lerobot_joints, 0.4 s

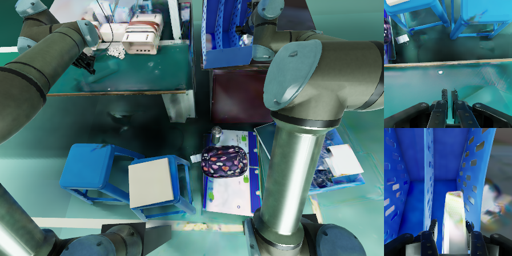R joints 83 -47 79 -160 -86 177, 875 -256 129, 62 -1 -79, -3 -100 -1, 40. L joints 95 -55 75 -115 -94 13, 720 483 127, 8 -5 -100, 13 99 -4, 7. Camera 90 3 753, 43 4 -90, -4 -100 -6
{"right_j1.pos": 83.0, "right_j2.pos": -47.2, "right_j3.pos": 78.8, "right_j4.pos": -159.7, "right_j5.pos": -86.0, "right_j6.pos": 177.0, "right_grip.pos": 45, "left_j1.pos": 94.7, "left_j2.pos": -55.1, "left_j3.pos": 74.8, "left_j4.pos": -114.7, "left_j5.pos": -93.7, "left_j6.pos": 12.9, "left_grip.pos": 8}

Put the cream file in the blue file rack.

{"right_j1.pos": 82.6, "right_j2.pos": -56.6, "right_j3.pos": 87.4, "right_j4.pos": -159.2, "right_j5.pos": -85.8, "right_j6.pos": 176.6, "right_grip.pos": 44, "left_j1.pos": 100.3, "left_j2.pos": -64.7, "left_j3.pos": 93.0, "left_j4.pos": -118.8, "left_j5.pos": -98.0, "left_j6.pos": 38.4, "left_grip.pos": 9}
